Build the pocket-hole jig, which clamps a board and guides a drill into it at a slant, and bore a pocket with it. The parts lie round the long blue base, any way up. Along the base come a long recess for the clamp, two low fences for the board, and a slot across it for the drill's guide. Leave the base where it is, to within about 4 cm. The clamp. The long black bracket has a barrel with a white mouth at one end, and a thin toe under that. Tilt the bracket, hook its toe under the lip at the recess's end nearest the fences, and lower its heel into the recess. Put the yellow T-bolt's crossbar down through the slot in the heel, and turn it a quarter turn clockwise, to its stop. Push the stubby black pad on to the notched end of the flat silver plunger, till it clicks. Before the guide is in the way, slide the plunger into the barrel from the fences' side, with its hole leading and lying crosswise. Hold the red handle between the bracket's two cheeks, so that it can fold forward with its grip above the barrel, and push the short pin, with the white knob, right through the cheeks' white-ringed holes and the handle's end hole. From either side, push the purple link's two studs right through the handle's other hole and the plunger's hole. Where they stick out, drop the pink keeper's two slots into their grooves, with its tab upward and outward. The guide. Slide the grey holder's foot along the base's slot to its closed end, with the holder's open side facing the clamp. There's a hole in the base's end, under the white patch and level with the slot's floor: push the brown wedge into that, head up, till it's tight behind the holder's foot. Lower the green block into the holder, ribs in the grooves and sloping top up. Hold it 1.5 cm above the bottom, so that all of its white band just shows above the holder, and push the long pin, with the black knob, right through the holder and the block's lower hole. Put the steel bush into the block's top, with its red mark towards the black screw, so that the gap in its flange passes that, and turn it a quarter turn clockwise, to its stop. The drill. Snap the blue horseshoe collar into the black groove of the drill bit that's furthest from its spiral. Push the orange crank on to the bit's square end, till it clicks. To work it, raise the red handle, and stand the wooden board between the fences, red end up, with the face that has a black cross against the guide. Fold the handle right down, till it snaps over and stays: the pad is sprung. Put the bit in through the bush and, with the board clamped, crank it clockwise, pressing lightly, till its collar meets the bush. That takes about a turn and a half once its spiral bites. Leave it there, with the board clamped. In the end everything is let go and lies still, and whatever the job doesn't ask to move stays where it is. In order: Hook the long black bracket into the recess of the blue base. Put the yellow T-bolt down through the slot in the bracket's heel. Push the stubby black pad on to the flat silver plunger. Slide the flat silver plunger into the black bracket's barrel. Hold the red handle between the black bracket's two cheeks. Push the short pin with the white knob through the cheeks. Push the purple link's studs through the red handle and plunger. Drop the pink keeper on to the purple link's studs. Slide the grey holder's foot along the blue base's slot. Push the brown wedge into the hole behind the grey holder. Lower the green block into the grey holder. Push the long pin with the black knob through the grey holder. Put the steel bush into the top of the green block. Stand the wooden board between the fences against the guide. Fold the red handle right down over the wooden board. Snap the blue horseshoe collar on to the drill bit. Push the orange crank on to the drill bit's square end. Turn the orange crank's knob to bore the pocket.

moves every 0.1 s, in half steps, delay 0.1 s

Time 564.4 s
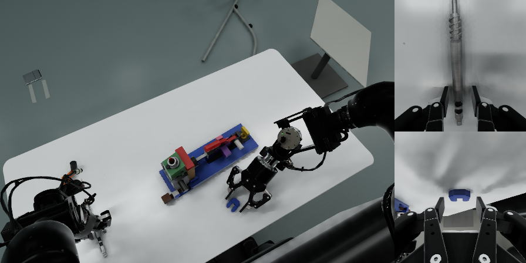C564 R526708291447564444428501569042e600619327 L425711270505599491589500547024e446595248

R500500500501500498460 L498500499500500500476
R500500500500500500469 L497500501500500500487
R500500500500500500469 L498500499500500500487
R502502501500500500469 L501500498500500500487
